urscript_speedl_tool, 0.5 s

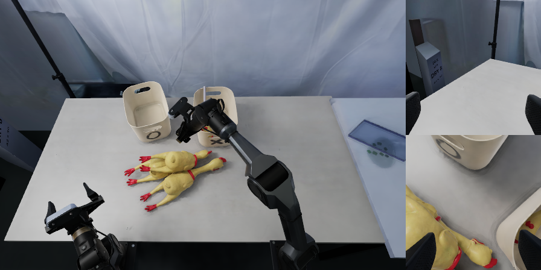R -75 728 499, -34 89 32, 59 -6 80, 83. L -436 710 237, -58 9 81, 81 6 58, 99. Camera 929, -2 84 54, 100 2 0

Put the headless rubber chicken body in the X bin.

speedl(in_tool([-0.004, -0.128, 0.019, -0.02, -0.14, -0.65]), a=5) # right
rq_move(1) # right
speedl(in_tool([0.000, 0.000, 0.000, 0.00, 0.00, 0.00]), a=5) # left
rq_move(1) # left
